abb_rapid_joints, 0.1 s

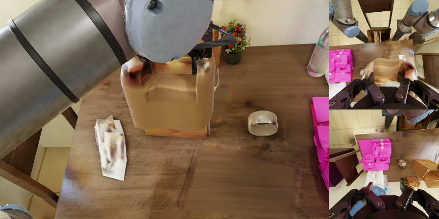R joints 44 -126 110 -94 -70 -40, 378 -373 431, 48 1 -88, 1 100 2, 87. L joints 41 -97 87 -80 -90 -46, 388 68 402, 1 0 -100, 4 100 0, 76. Camera 4 9 814, 57 13 -81, 8 -99 -10
T_ROB_R: MoveAbsJ [44.1,-125.6,110.0,-94.4,-69.9,-40.2], vmax, fine, tool0;
T_ROB_R: g_MoveTo 87.1;
T_ROB_L: MoveAbsJ [40.9,-96.9,86.9,-79.8,-89.8,-45.8], vmax, fine, tool0;
T_ROB_L: g_MoveTo 76.2;

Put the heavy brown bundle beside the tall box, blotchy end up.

T_ROB_R: g_MoveTo 87.2;
T_ROB_L: MoveAbsJ [40.8,-97.1,87.3,-80.1,-89.8,-45.9], vmax, fine, tool0;
T_ROB_L: g_MoveTo 87.6;
